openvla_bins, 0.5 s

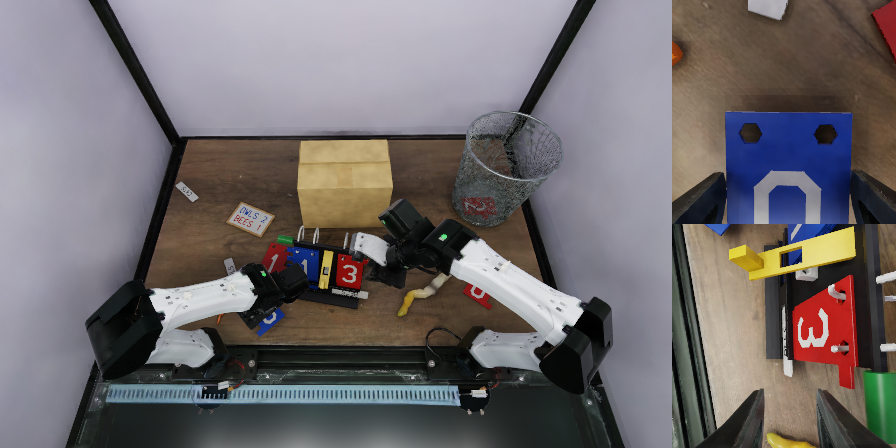R 79 107 834, -49 36 80, 22 -83 51, 27. L -194 209 947, -23 28 93, 73 -59 35, 64. Camera 959, -1 -52 -86

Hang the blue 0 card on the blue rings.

138 128 125 127 133 133 75 130 126 121 128 132 135 62
